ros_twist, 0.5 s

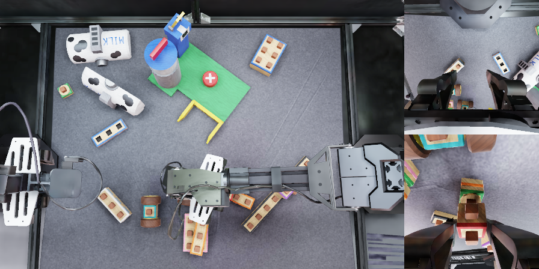R -50 -73 65, -14 -49 -86, 96 -27 0, 31. L -11 307 200, 0 -3 -100, 100 0 0, 53. Camera 2 -9 844, 12 0 -99, 0 -100 0

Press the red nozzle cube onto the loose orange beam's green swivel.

right_twist: {linear: {x: 0.002, y: 0.004, z: -0.006}, angular: {x: 0.00, y: 0.00, z: 0.00}}
right_gripper: {position: 0.000}
left_twist: {linear: {x: 0.000, y: 0.000, z: 0.001}, angular: {x: 0.00, y: 0.00, z: 0.00}}
left_gripper: {position: 0.054}
